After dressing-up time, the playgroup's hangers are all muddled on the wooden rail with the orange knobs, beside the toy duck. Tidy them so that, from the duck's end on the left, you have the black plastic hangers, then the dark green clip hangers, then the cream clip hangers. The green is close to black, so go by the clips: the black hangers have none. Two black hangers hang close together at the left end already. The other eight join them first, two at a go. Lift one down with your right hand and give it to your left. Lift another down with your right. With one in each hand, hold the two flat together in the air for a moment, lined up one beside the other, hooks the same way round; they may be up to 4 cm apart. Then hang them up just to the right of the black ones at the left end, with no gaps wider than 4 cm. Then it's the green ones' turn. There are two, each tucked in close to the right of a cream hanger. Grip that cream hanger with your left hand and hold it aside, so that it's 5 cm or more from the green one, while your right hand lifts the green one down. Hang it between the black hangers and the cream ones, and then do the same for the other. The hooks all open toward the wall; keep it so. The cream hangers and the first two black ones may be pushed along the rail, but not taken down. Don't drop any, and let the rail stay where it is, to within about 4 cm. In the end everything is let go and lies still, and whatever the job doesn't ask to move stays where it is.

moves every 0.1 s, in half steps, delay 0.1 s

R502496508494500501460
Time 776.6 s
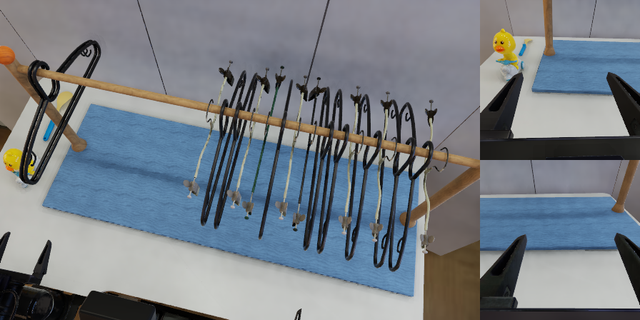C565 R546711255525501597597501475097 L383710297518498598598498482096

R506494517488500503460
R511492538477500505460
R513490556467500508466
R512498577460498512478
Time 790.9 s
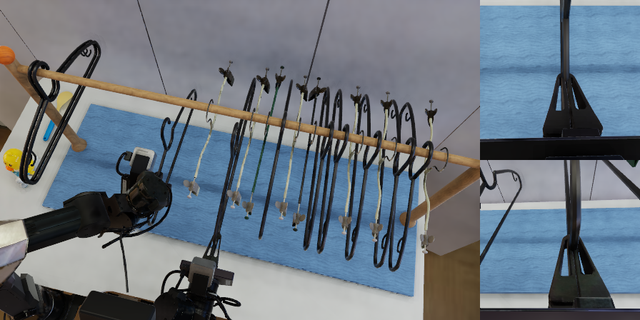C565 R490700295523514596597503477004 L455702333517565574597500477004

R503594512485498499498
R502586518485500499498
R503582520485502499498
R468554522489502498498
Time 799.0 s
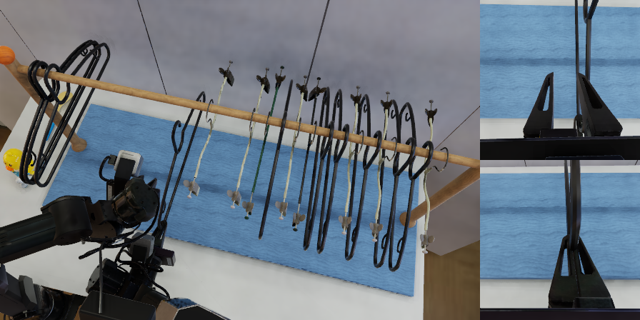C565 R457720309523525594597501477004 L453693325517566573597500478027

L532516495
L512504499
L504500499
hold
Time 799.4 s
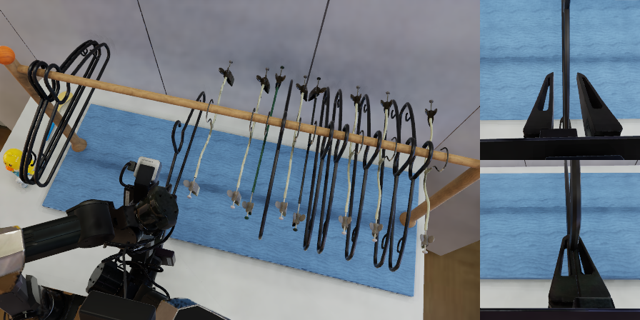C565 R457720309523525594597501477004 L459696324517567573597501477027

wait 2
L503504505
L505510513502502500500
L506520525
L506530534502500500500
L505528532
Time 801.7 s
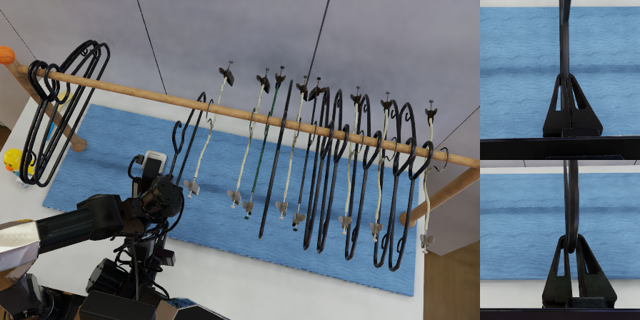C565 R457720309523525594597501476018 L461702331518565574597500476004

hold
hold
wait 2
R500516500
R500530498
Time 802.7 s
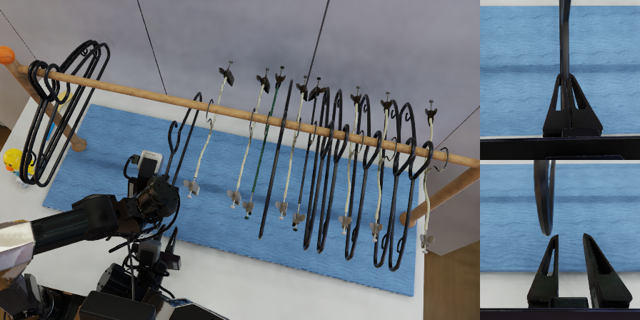C565 R462727306523526594597499476028 L456700330517565574597501476004

R586444463489502507500 L390432485
R597432457485502506500 L383426484
R603426455485502506500 L380426495
R603426455485502506500 L380424506503498495497
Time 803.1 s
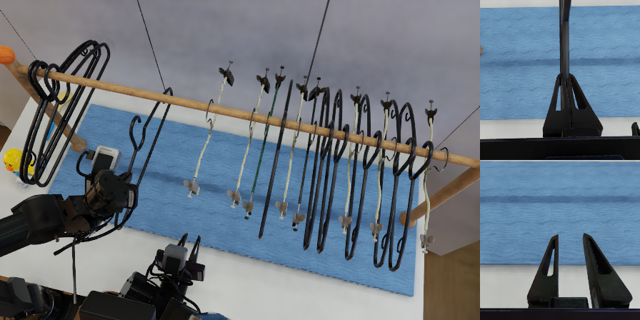C565 R479716298522535591597500476028 L435689328518566573597502475004

R608430462491502504500 L382424513503496495497
R610432470 L387422518503496493497
R609438472 L406418518503496495497
R603442474 L424416518505494497497
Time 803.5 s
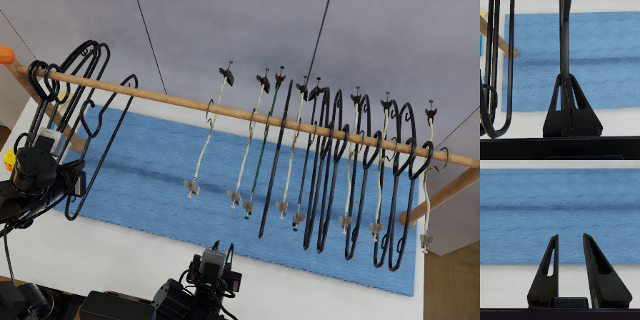C565 R499703291522540589597500476028 L414676331517567573597501476004

R578458482 L450426522503498497497
R556470487 L462438530
R529488493 L483466541
R514498497 L502488551
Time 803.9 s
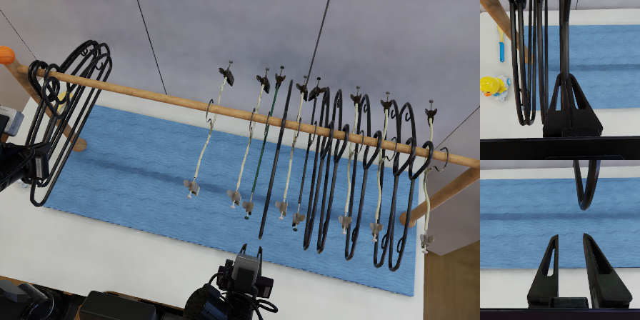C565 R509697289522539589597501476028 L406664334518565574597500476004

R506500499 L512508551
R504502499 L512512551
L508522535
L505532523
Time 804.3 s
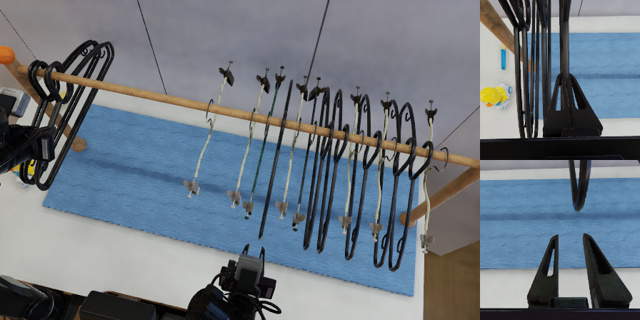C565 R510697288522539589597501476028 L408665343518566573597500477004

L501540506
L498534499
L497516497
L497506497
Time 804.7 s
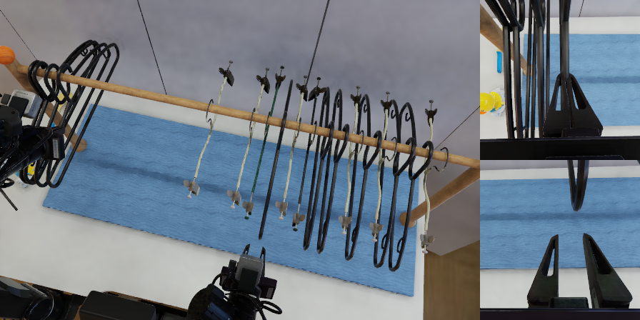C565 R511697288522539589597501475028 L409671345518565574597500477004

hold
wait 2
R504494509500498500495 L500502498500500500514
R506488517500498500495 L500502498500500500514
R510476526502500501500 L497490488500500500510
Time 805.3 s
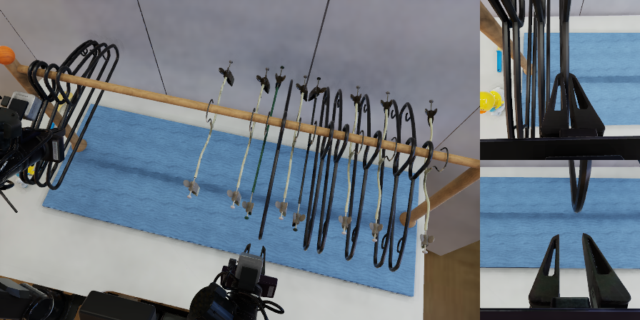C565 R511696290521540589597499477024 L408672345518566573597500477015

R512470534502498501500 L495476477
R512470532 L504466464502500500512
R512474526503500505500 L513462458503500497512
R505484513503498503477 L546486460503502497506
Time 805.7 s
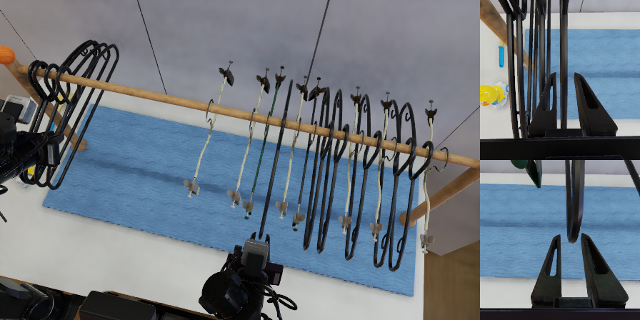C565 R513693295520540589598499479023 L408669340517566573597500477024

R501488506503502503477 L572508465
R499494502502500501491 L595544465
R497496503 L602566470
R497488507506500501500 L604578469497506505500
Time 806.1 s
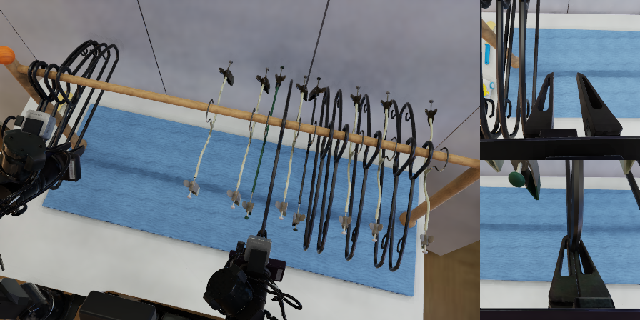C565 R514691296519540590598500479004 L421671334517564575598499479027

R500480510510502500500 L606576469497504505500
R500478508512502499497 L611572472
R501478504514502497497 L612570472
R497488486512500497497 L607566475
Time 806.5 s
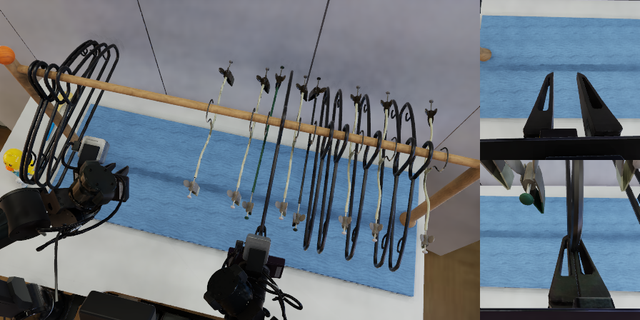C565 R514688297520533592598500479004 L443686328517564574598499478027

R491498471510500500497 L601564476
R487510464508500500497 L576548482
R488518466508498500497 L556534487
R490548474502498500497 L529516493
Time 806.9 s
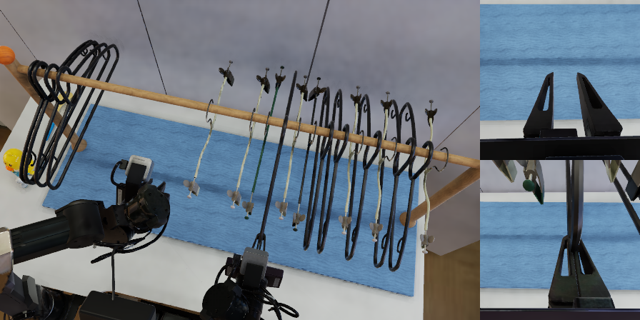C565 R513688292521528594597500478004 L457695325517566574597501477027

R493574481 L514504497
R498590492494498499497 L504498499
R498598500489498498497 L504496499
R503596512486500501497 L504496499
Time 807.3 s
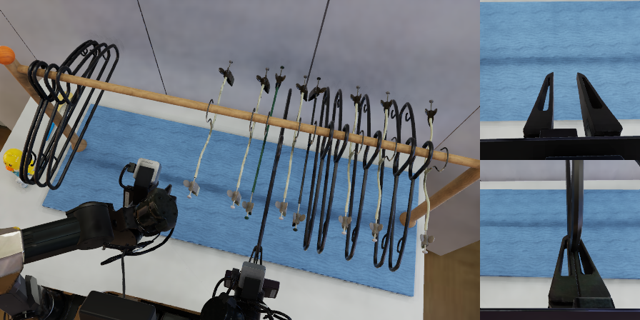C565 R512704289519530593598502479004 L459697324517566573597501477027

R507594519485502499497 L502496500
R493578522488504501497
R473566523488504501497
R436534525494504499497
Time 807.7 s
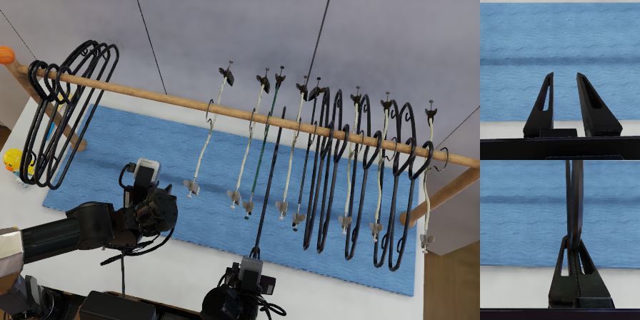C565 R511719293520538590598500478004 L459696324517565574597501477027

R408506530
R379494535
R367494537
R361498537
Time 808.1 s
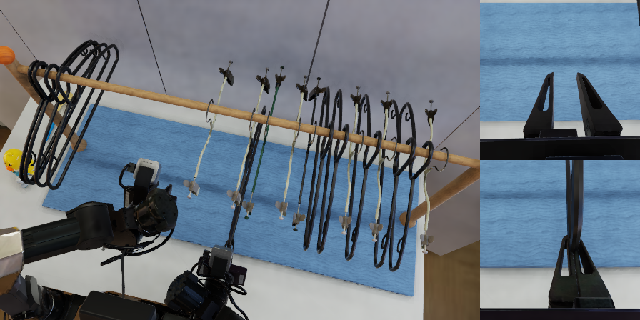C565 R494721299522540589597500476004 L459696324517565574597501477027

R359498537
R365500536
R369500535
R402498527
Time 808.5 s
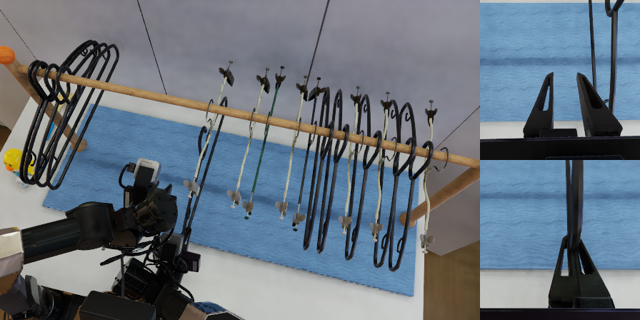C565 R468721306522541589597499476004 L459696324517565574597501477027

R428498519
R465496508
R482496502
R496498499
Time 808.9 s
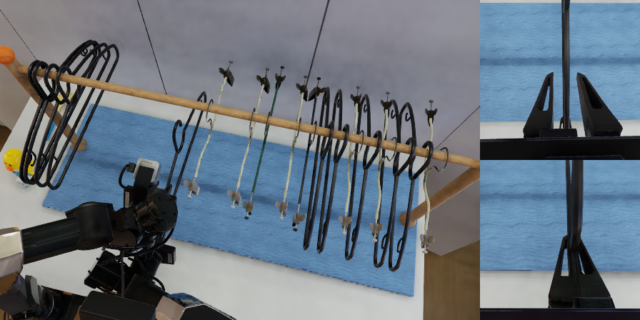C565 R457721309521540589597500477004 L459696324517565574597501477027

R496498499
hold
hold
hold
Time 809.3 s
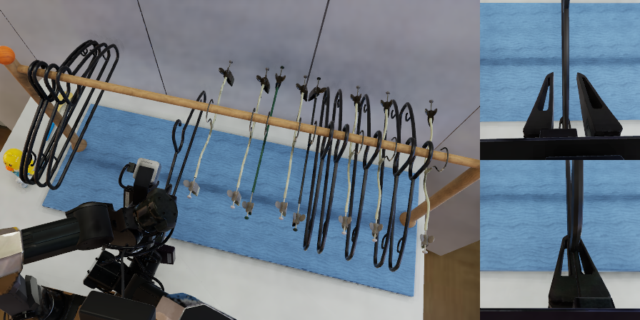C565 R457721309521540589597500477004 L459696324517565574597501477027

hold
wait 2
L504508507
L506514515
L506526527
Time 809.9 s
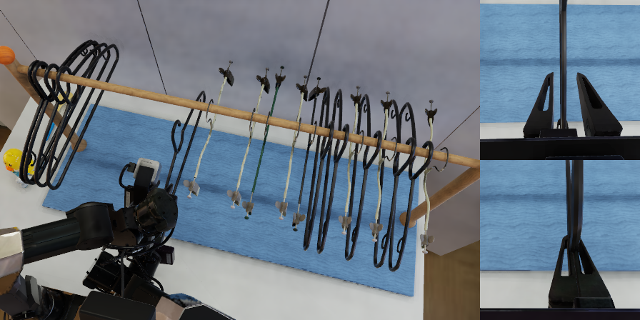C565 R456721309521540589597500477004 L460696325518564574597499477027

L507536537498500500500
L506534534
L502528526
L501516514499500502473
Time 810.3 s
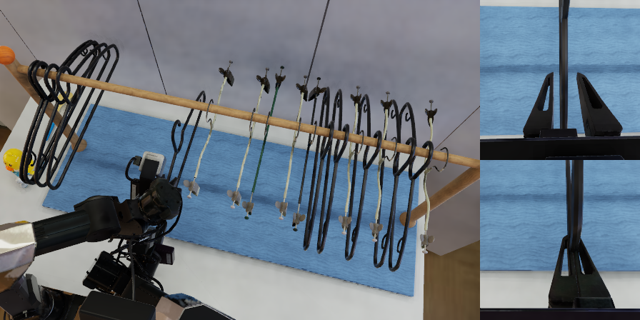C565 R456721309521540589597500477004 L461701330519564574597498477027

L499512506499500502473
L499506502499500502487
L500506502
L500506502
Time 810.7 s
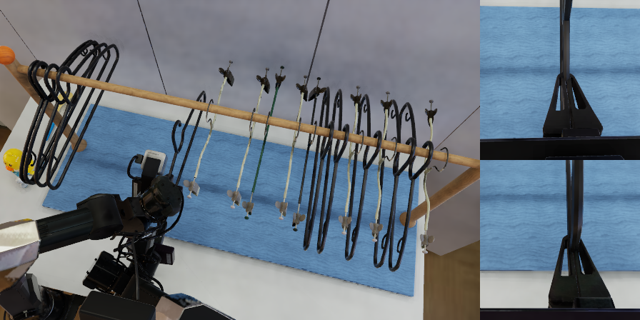C565 R456721309522540589597500476004 L462702331518565574597499477004

L500506502
L498506500
L498504500
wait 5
R500500500500500500526
R500500500500500500526
R500500500500500500517
L502496500
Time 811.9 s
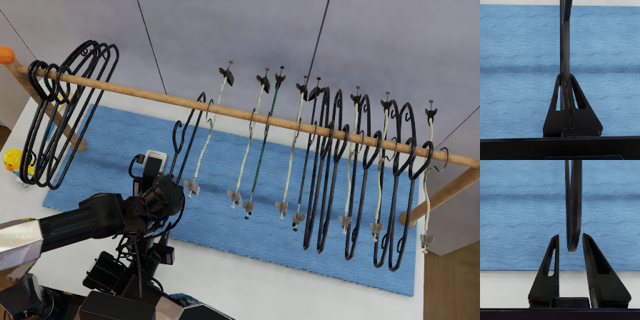C565 R456721309522540589597500476027 L461703332518565574597500477004

L502496500
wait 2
R500518498
R500534498
R524536490
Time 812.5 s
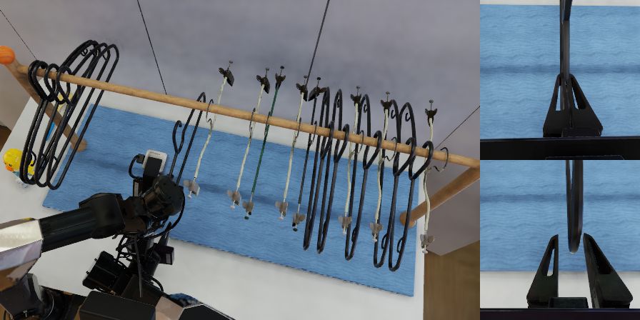C565 R456722309521539589597501476028 L462703332518565574597500477004

R547532483
R571498471
R582466464
R597440457 L486500503
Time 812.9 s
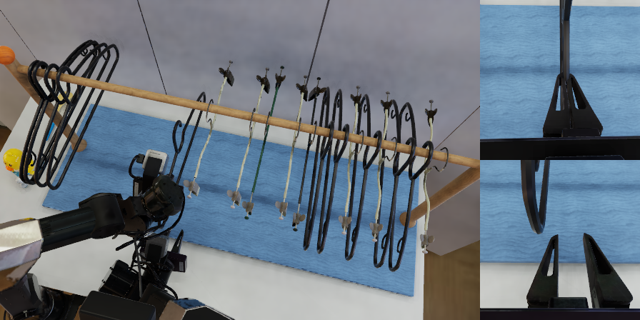C565 R465725304521539589597500477028 L462703332518565574597499477004

R606430451499502502500 L475500506
R614432451 L465498508
R617438454 L465496508
R626450460 L479496505
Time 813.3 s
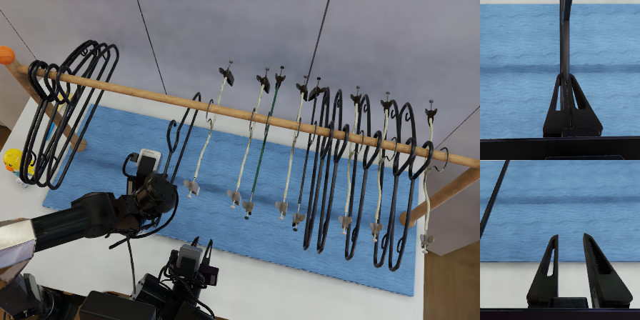C565 R485712295521539589597501476028 L457703333517566573597501477004

R630460465 L490496502
R634464468
R632464467
R628464468
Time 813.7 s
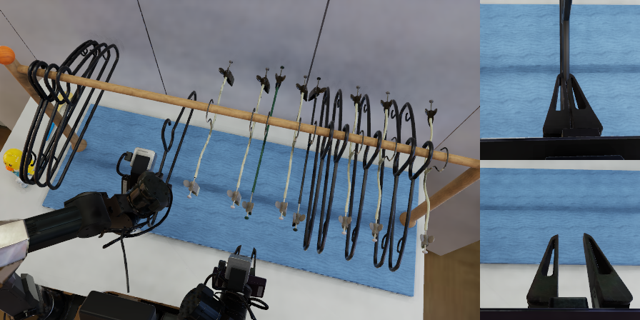C565 R509704289521540589597499477028 L455703333517566573597500477004

R622464469503504505500
R595474476503504505500
R570482482503504503500
R535494492
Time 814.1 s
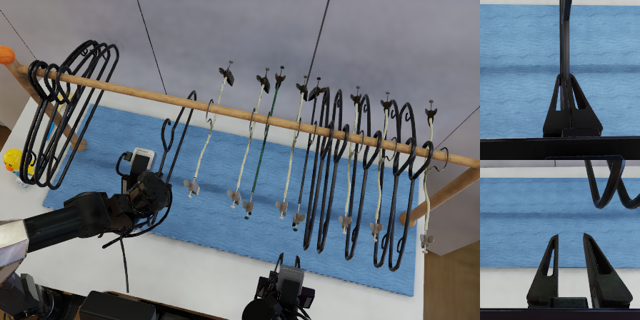C565 R530697283520540589597500478028 L455703333518565574597500477004

R516498496
hold
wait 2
R500504500
hold
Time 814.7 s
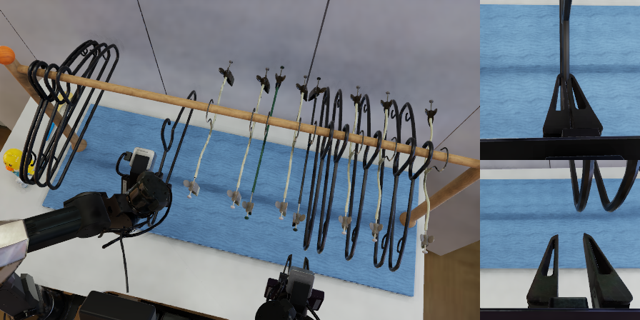C565 R532697283521539589597501476028 L455703333518565574597500477004

hold
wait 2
R509498502500496500494
R518494506500492500494
R523480519
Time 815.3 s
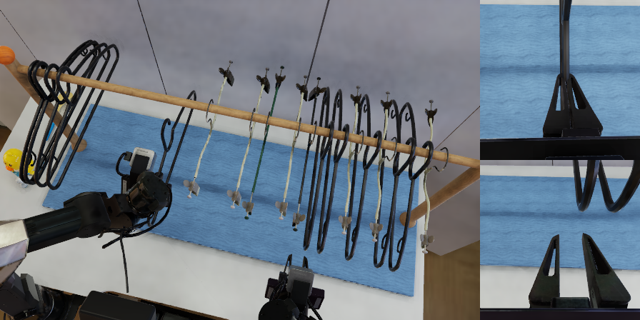C565 R533697284517540590598500481023 L455703333518565574597500477004

R518470535
R511470537
R509476531
R506486517500502502478
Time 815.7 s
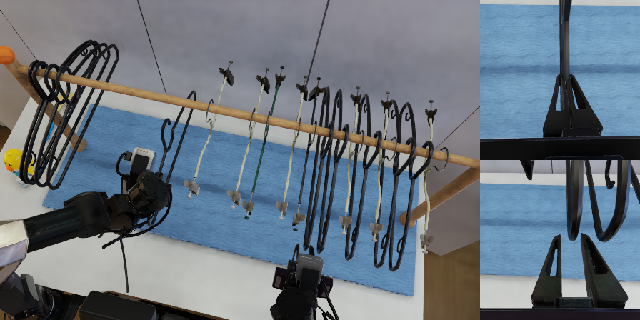C565 R536693289518540590598500480023 L455703333518565574597500477004

R502494508500502502478
R499498502500500500492
hold
hold
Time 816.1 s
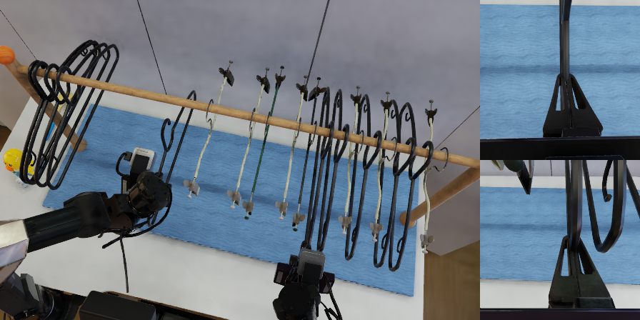C565 R536692290518540590598501480004 L455703333518565574597500477004

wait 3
R499490506504502499498
R500482510510502498498
R496476509514502499498
R495478503514504499498
R491492486510502498498
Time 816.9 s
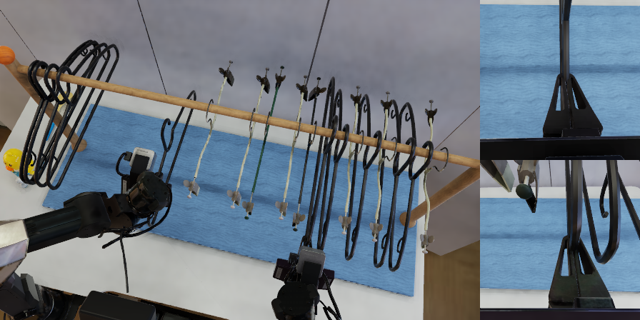C565 R536688292520534592598501478004 L455703333518565574597500477004

R489500472508498498498
R490510465508496498498
R492514465510498500498
R491544471504498501498
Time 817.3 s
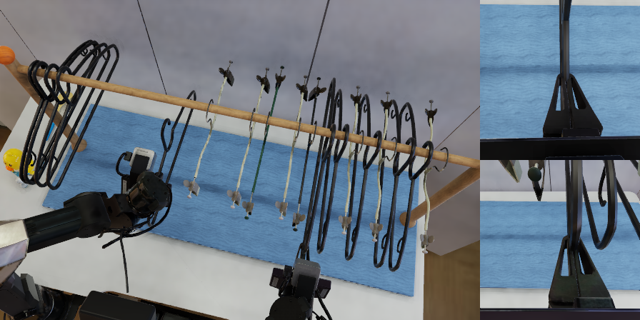C565 R534689287522528594597500477004 L455703333518565574597500477004

R493568479499498502498
R497588486492500500498
R501594494490500500498
R503592503486500501498
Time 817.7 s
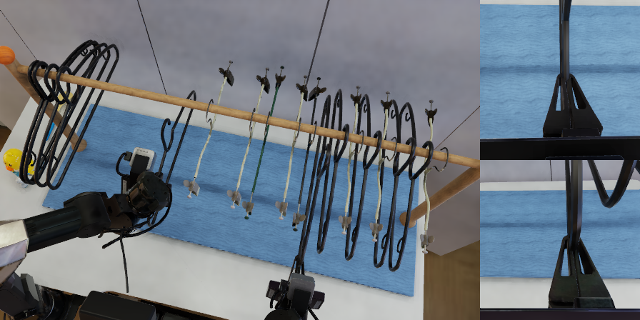C565 R533701284521529593597502478004 L455703333518565574597500477004

R506590507480500503498
R497578513482502502498
R487570515482504502498
R451540520488504501498
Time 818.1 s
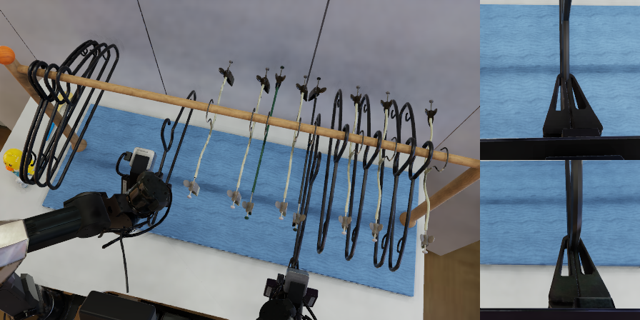C565 R532717286520540589597502477004 L455703333518565574597500477004

R421512523
R386498531
R375500536501496498498
R367504537
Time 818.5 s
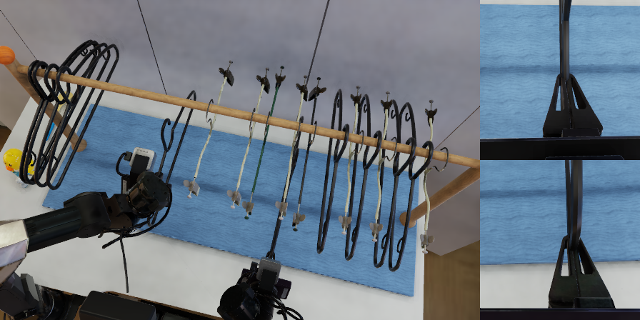C565 R517720291522543587597502474004 L455703333518565574597500477004

R365504538501496498498
R365502538
R367502537504498499498
R367502537
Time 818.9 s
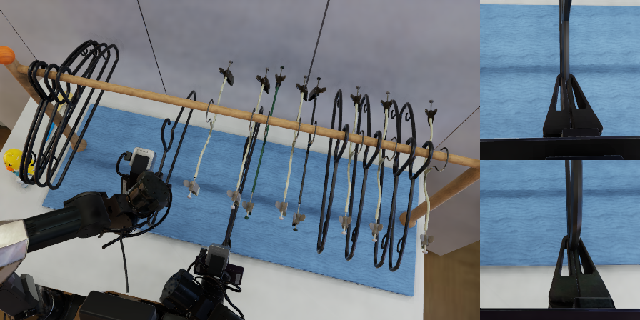C565 R492721299522542588597501475004 L455703333518565574597500477004

R367502535
R372500534
R377500535
R407500526504500499498
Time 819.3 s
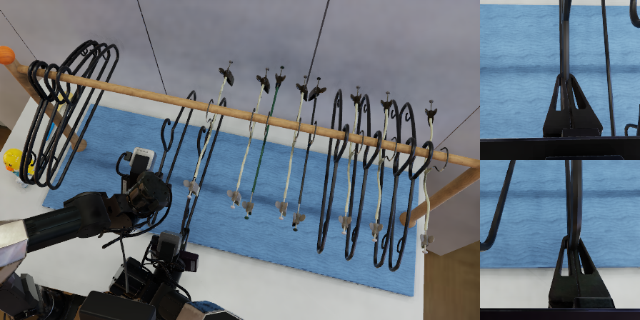C565 R467721306522542588597501476004 L455703333518565574597500477004

R434498517
R469496507
R488494503
R500494500
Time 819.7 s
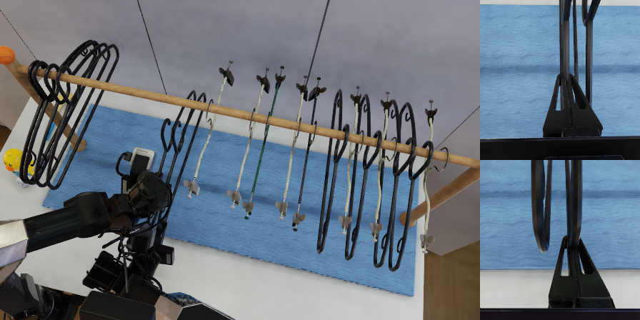C565 R456722309522541589597500476004 L455703333518565574597500477004

R500496500
R500496500
R502496500
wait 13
L485490495
L470478493500502502497
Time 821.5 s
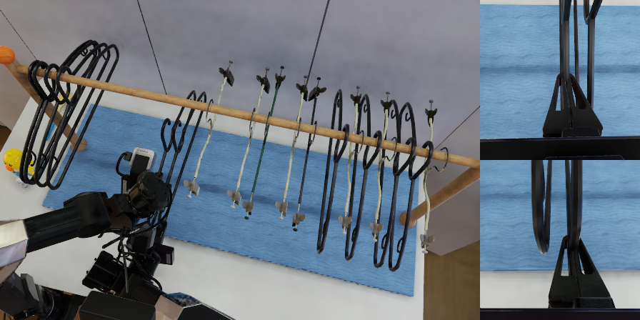C565 R456722309522540589597500476004 L455703333518565574597500477004

L439454484
L414436475
L396420477
L391414482
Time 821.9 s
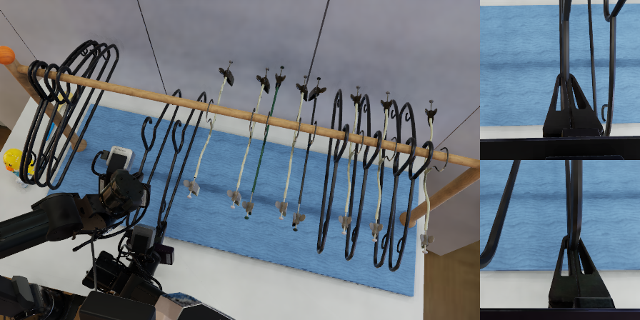C565 R456722309522540589597500476004 L443695330517566573597502476004

L390410497
L393408509
L409410515
L424414516
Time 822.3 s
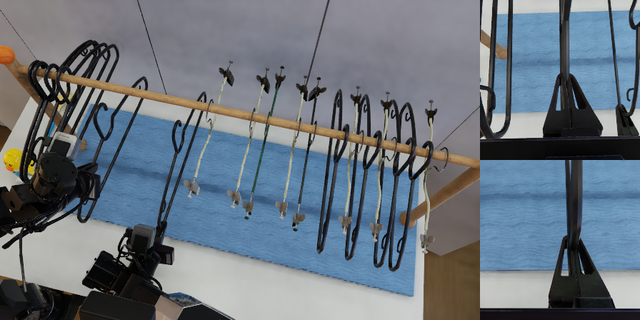C565 R456722309522540589597500476004 L423679330518566573597501475004

L445426521
L457436527
L482466539
L501490549
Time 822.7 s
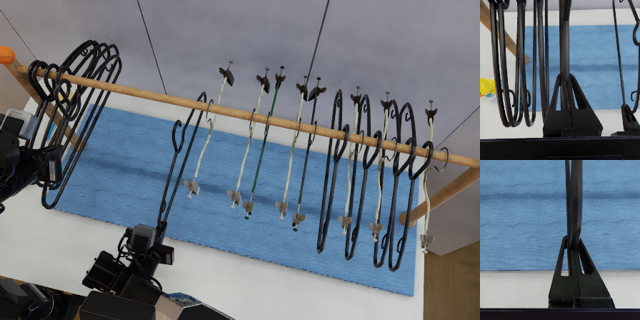C565 R456722309522540589597500476004 L412664333519565574597500475004

L512510553
L514516550
L509528537
L505538523
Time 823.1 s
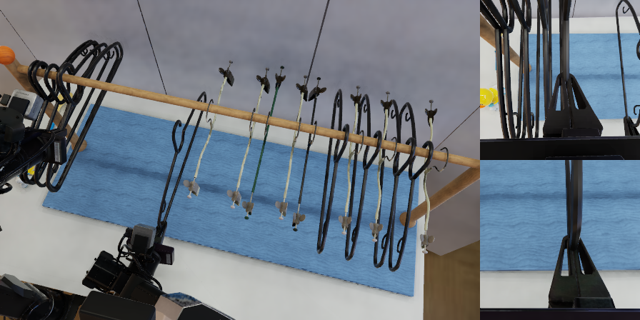C565 R456722309522540589597500476004 L414665342518565574597500476004

L501546506
L500538498
L497520497
L497508497
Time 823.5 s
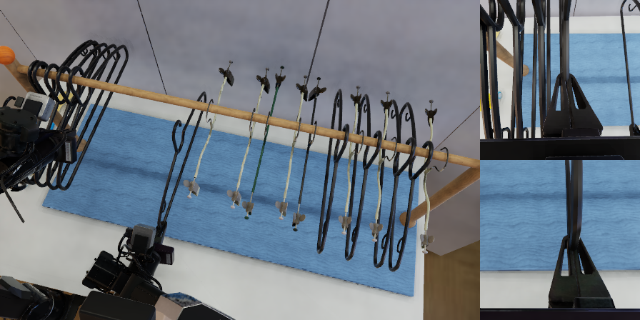C565 R456722309522540589597500476004 L414672344518565574597500476004

L500506498
L500506500
L500506498
L500506498
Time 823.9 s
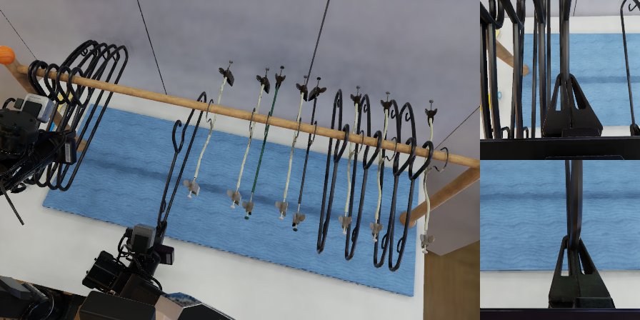C565 R456722309522540589597500476004 L414672344518565574597500476004

L500504500
L500504500499500502514
L500502500499500502514
L502500500498500500510
hold
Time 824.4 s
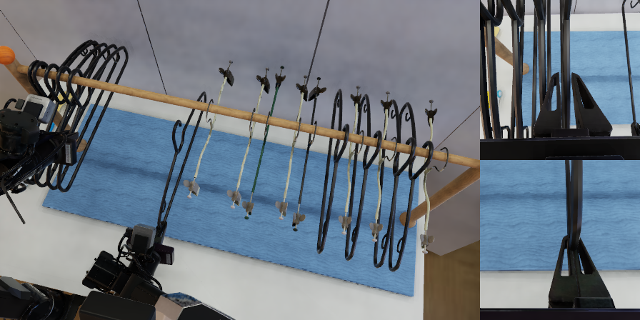C565 R456722309522540589597500476004 L414673344517566573597501476016

hold
hold
hold
L497488486
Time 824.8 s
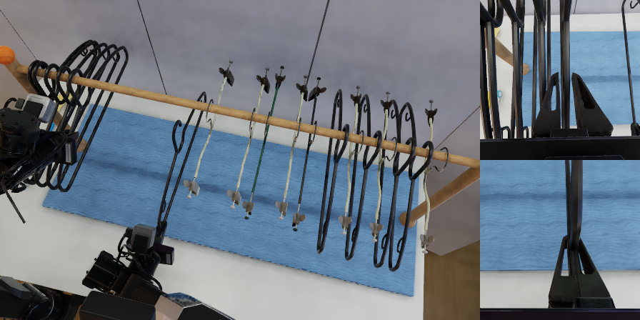C565 R456722309522540589597500476004 L414672344517566573597501476016

L494478473
L508470463502500500512
L522466456502500500512
L558494458501502498506
